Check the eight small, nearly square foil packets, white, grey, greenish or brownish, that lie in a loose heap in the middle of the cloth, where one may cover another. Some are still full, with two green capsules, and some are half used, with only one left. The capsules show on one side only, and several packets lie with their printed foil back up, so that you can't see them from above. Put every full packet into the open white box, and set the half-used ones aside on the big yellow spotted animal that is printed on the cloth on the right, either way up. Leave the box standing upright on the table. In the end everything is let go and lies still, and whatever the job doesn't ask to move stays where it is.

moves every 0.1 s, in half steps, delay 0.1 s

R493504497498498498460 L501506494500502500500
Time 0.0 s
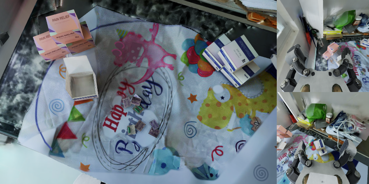C579 R586646307479527594598503521121e569674189 L416642321533526591594501465120e419670204

R487506496497496496460 L500512488502504498500
R472514490495490491460 L500530474503510495500
R461522484492486487460 L500546462505512495500
R455526480489482483460 L499560454503514495500
R452528479487482484472 L501562449503516493500e481488424
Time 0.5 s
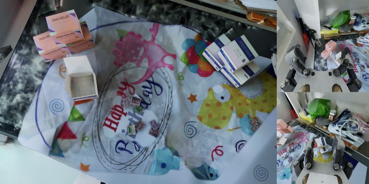C579 R580650305474533591596498528056e571674186 L417647316542521588590500457120e420670196

R455524480490484485488 L497558454503514493500e469482426
R453524481492482485500 L499562452501516496500
R451526481489482483500 L503562449503516495500
R451528481487482484500 L499562450505516493500e454468434
R470516488494488489500 L498540470501508496500e437466445
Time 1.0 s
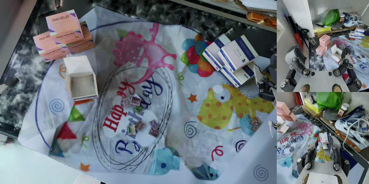C579 R569655301467544583590489541036e574672184 L419659305555515583584499445120e418668183

R470516486494488489500e527488490 L501550464498512498500
R461522482490486487500e537484490 L508550456503516495500
R450528479489482483500 L504568447501518496500e419442457
R468516487494488489500 L505546465500512498500e431452474
R470516486492488489500 L505548463500512498500
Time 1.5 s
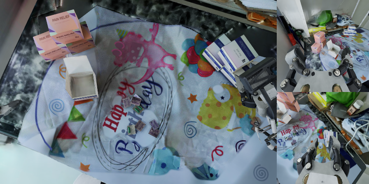C579 R558661297463555575582483554036e581669183 L419670294565507576576498435120e400657171

R461522484490486487500e541480506 L507550454503516495500
R449524481490482485500e552474508 L503562449503518493500e454470501
R468516487494488489500 L502540469501512496500e452468503
R468516487494488489500 L503544467499512496500
R459522484492484485500 L506548457503516495500
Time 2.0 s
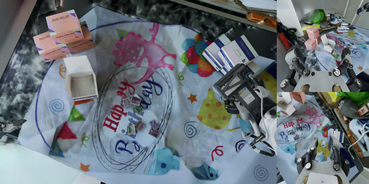C579 R549666293461565566574479564036e589666185 L420681285574502568568499426120e390650171

R453524481490482485500e547472531 L503556455503516495500e457476523
R446526480489480483500e555466542 L502546461503514495500e450472530
R442530476487476478500 L504548459502516498500
R453522483491482483500 L504536471502510498500
R453520485492482485500e522480551 L502522484500506498500e475486524
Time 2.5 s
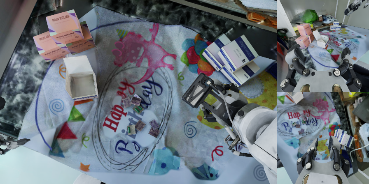C579 R537673288462576552559477577036e595662194 L421691275582496558558500418120e382646176

R446530478487480482500e520478564 L502516488502504498500e471482524
R459524484491482483500 L502514490
R455522484492482485500 L503508493
R444528480487480482500e492488572 L500500500
R449522483490482487500e506474570 Le484486513
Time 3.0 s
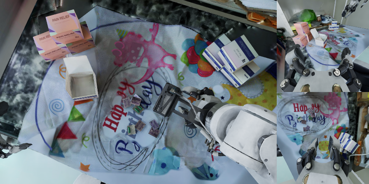C579 R524680283466586538543478588036e596659207 L421694272583495556556500417120e379644180

R457522486491480483500 Le482484515
R451528481489480479500 L501504496
R457522486491482483500
R460524488493482483500
R451534481489480481500
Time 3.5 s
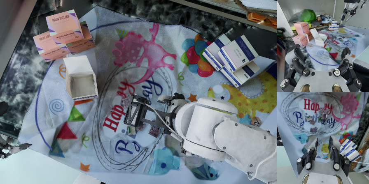C579 R512687279474593525525482595036e595650227 L421695272583495556556500417120e377642181

R459526486492482485500 Le487488510
R464530489491482483500e464462568 Le486486512
R457542484487480480500e448462572
R466532491492482485500
R471530494494484487500
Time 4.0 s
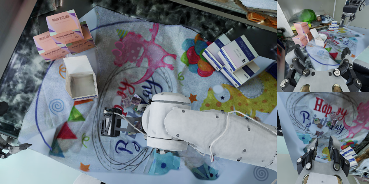C579 R500696274485598511507489599036e586642243 L421695272583495556556500417120e375640183

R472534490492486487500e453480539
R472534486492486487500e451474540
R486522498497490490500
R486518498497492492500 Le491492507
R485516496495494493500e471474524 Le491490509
